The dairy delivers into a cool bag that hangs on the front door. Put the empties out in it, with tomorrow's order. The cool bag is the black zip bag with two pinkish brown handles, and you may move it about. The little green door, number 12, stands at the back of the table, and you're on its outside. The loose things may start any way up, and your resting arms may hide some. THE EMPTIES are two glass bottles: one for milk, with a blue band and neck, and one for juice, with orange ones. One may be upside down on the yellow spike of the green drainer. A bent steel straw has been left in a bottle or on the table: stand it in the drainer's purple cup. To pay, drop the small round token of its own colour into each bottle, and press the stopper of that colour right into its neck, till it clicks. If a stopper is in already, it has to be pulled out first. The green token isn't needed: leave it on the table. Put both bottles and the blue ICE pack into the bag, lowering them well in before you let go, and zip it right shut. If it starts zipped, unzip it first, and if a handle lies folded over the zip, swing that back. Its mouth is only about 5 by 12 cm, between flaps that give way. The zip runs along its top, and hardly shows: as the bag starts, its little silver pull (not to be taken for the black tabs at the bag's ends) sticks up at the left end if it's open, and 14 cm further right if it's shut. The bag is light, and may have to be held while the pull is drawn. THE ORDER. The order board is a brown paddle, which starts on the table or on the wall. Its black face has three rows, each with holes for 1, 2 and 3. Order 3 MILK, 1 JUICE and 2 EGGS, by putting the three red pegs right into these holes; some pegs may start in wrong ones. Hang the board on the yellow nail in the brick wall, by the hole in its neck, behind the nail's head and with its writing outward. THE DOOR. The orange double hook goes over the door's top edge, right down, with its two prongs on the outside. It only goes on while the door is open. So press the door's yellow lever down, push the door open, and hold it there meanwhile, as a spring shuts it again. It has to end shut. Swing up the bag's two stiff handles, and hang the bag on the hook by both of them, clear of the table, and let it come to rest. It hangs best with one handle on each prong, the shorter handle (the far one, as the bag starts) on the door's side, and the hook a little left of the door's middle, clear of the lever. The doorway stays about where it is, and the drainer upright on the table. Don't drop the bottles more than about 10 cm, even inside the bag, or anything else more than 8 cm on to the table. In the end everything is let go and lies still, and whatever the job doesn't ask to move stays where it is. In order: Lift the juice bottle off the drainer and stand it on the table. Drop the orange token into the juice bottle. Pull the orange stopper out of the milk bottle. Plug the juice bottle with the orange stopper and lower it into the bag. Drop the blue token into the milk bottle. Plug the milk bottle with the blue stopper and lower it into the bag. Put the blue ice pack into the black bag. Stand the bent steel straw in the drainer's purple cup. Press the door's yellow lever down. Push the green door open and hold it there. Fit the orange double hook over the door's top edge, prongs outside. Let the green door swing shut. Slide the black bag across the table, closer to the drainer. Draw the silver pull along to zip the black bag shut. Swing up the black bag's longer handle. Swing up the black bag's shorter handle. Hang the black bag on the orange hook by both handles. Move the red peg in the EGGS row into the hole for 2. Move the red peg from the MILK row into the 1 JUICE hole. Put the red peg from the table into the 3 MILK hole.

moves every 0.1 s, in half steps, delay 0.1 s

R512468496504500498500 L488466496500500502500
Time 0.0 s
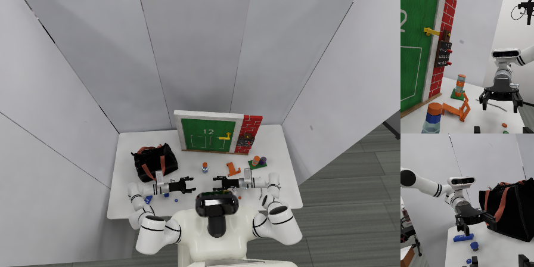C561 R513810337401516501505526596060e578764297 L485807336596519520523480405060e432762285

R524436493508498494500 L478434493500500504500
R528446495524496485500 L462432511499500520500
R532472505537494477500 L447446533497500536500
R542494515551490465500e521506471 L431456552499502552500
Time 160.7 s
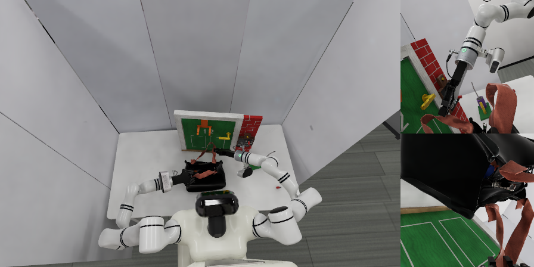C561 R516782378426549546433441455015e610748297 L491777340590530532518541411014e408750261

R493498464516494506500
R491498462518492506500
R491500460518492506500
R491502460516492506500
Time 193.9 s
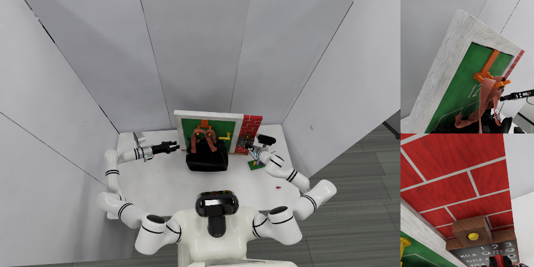C561 R566792391484574565595530489012e619731302 L464763377588530537548455424036e405733296

R500496498
hold
hold
hold
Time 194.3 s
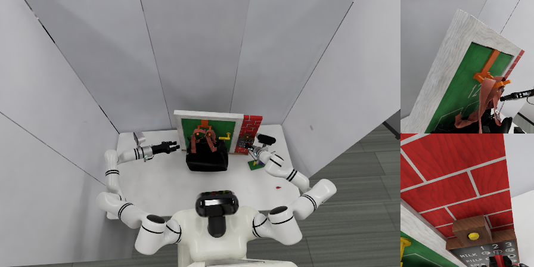C561 R566792390484574565595530489012e619731303 L464763377588530537548455424036e405733296

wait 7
R502502500
hold
R502504498
R502504496
R500502494
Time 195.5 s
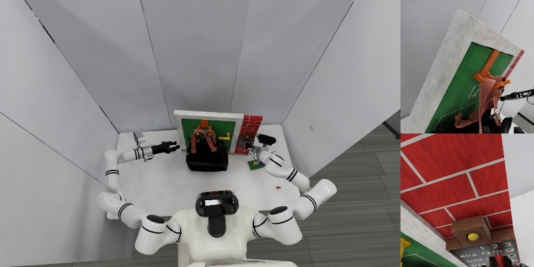C561 R566792390484574565595530489012e619730303 L464763377588530537548455424036e405733296

R498500494
R502502496
R502504496
R502504496
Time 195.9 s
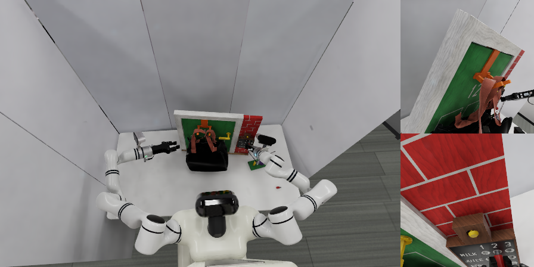C561 R566792390484574565595530489012e619731302 L464763377588530537548455424036e405733296

R500502494
R500504494500498500490
R502504494502496500490
R504504496
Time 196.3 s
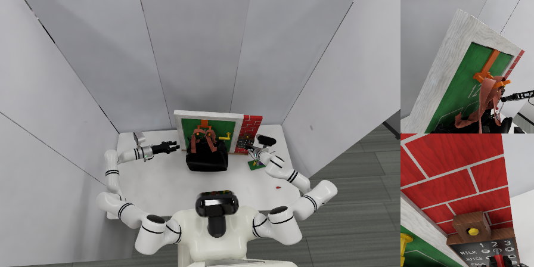C561 R565792389483574566595531490012e620731301 L464763377588530537548455424036e405733296

R502504496
R502504498
R502504498
R502506498
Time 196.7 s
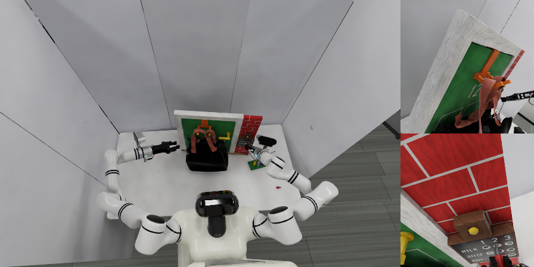C561 R565792389483573566595531491012e620731300 L464763377588530537548455424036e405733296

R502504498
R502504498
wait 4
R492510496504498500490
R486518494506494500490
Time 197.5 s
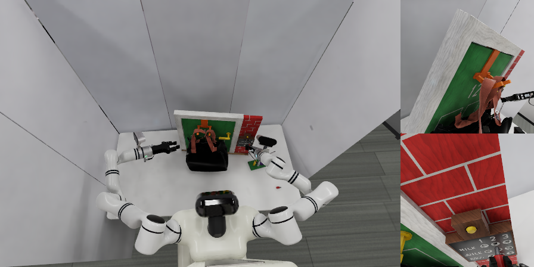C561 R566793389483573567595530492012e620732300 L464763377588530537548455424036e405733296

R482520490504494500490
R488514498
R488512500
R490512502
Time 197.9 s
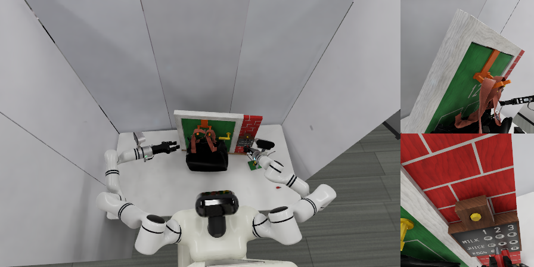C561 R563796388481571567595530495012e619735298 L464763377588530537548455424036e405733296

R492510502
R490510502
R490508502
R492506502
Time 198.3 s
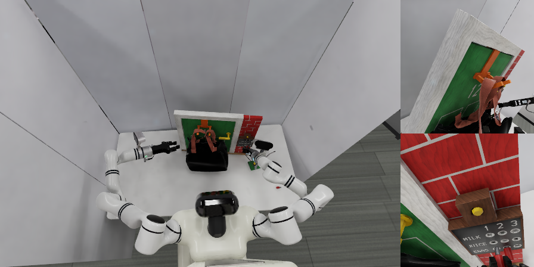C561 R562799388481572567595530494012e618737298 L464763377588530537548455424036e405733296

R496500502
hold
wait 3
R496498504
R496498506
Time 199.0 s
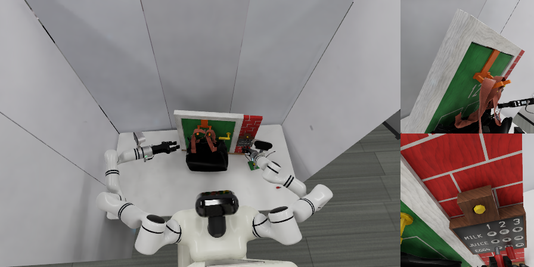C561 R562799388481571568595530495012e618737299 L464763377588530537548455424036e405733296

R500500506
R502502508
R500500508
R500498508
